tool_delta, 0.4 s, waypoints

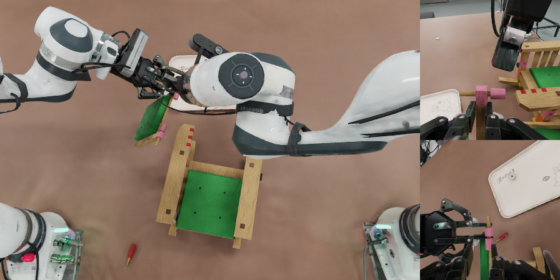R -93 731 402, -38 84 38, 83 50 -26, 25. L -118 796 440, 80 55 -24, -29 1 -96, 14. Camera 1034, -2 94 35, 100 2 0

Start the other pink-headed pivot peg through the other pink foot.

R497507492500500500499 L499501500500500499486
